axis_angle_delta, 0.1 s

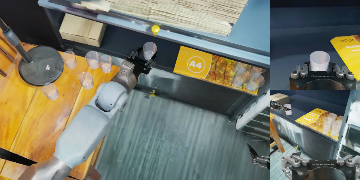R 295 -339 128, 78 19 -60, 26 -97 2, 104. L 668 -18 53, 73 -49 -47, -56 -83 0, 48. Camera 124 84 1196, 33 -3 -95, -9 -100 0

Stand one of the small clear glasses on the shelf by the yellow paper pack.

left position: 0.6 -0.1 -0.4; rotation: 0.72 -0.64 -0.28 0.4; gripper: 3.0
